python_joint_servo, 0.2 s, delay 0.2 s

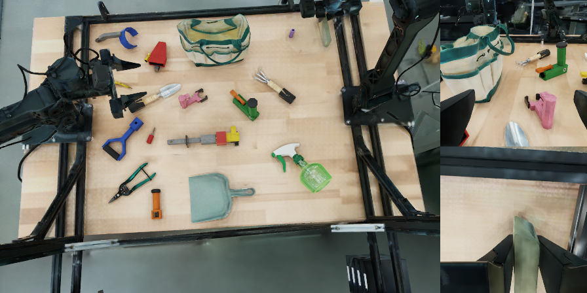R joints -74 107 65 -48 0 13, 310 -370 26, 1 0 -100, 6 -100 0, 18. L joints 30 15 0 3 19 6, 72 218 150, 18 -97 -18, -98 -18 -4, 80. Camera -319 11 986, 22 -1 -98, -6 -100 -1
right.servo_j([-1.283, 1.860, 1.137, -0.833, 0.000, 0.229])
right.gripper.move(0.018)
left.servo_j([0.532, 0.256, -0.002, 0.061, 0.324, 0.109])
left.gripper.move(0.080)

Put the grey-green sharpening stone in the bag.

right.servo_j([-1.283, 1.777, 1.280, -1.062, -0.001, 0.228])
right.gripper.move(0.000)
